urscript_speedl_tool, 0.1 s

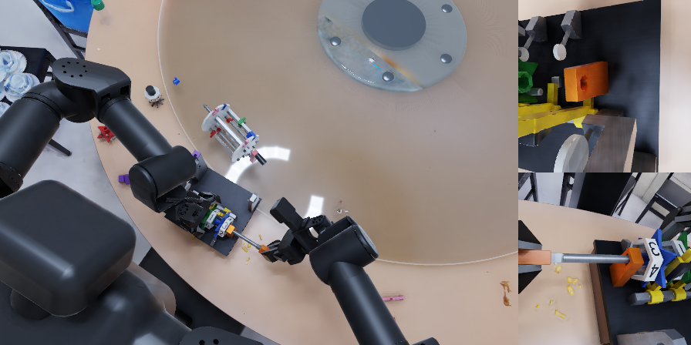R 28 897 55, -63 76 -14, 44 51 74, 14. L -142 905 156, 30 95 -2, 51 -14 85, 83. Camera 1010, 0 95 30, 100 0 0

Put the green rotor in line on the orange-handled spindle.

speedl(in_tool([0.013, 0.000, 0.005, 0.00, 0.00, 0.00]), a=5) # right
rq_move(255) # right
speedl(in_tool([0.000, 0.000, 0.000, 0.00, 0.00, 0.00]), a=5) # left
rq_move(156) # left
